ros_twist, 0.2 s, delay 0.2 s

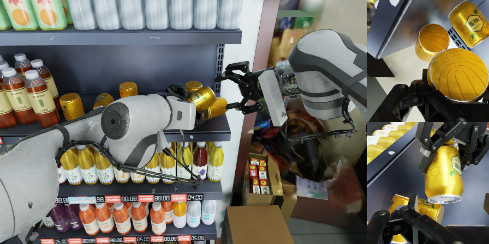R 517 11 148, 23 86 -44, 7 44 89, 88. L 522 83 104, 87 -34 -35, 48 65 59, 65. Camera -108 2 474, 81 16 -57, 19 -98 0

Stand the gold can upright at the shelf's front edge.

right_twist: {linear: {x: 0.039, y: 0.112, z: -0.055}, angular: {x: 0.00, y: 0.03, z: 0.01}}
right_gripper: {position: 0.084}
left_twist: {linear: {x: 0.000, y: 0.000, z: 0.000}, angular: {x: 0.00, y: 0.00, z: 0.00}}
left_gripper: {position: 0.025}
